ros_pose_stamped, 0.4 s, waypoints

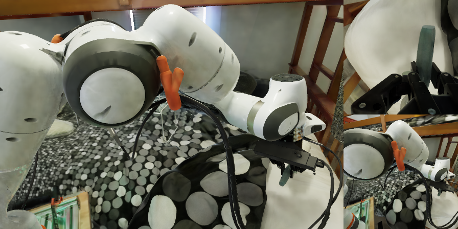R 753 -60 348, 23 -8 -97, -38 91 -16, 23. Camera 235 -350 846, 33 81 -48, 92 -40 -5
pose: {position: {x: 0.7529, y: -0.0601, z: 0.3484}, orientation: {x: -0.204, y: 0.971, z: -0.061, w: 0.107}}
gripper: {position: 0.0233}

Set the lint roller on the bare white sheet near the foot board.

pose: {position: {x: 0.7905, y: -0.0941, z: 0.2885}, orientation: {x: -0.200, y: 0.972, z: -0.058, w: 0.105}}
gripper: {position: 0.0000}
